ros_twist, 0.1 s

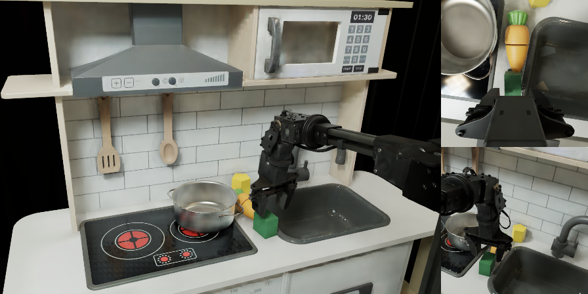R 321 -12 119, 16 0 -99, 11 -99 2, 40. Camera -193 340 476, 83 -40 -38, -42 -91 3

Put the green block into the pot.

twist: {linear: {x: 0.000, y: 0.000, z: 0.000}, angular: {x: 0.00, y: 0.02, z: 0.00}}
gripper: {position: 0.039}
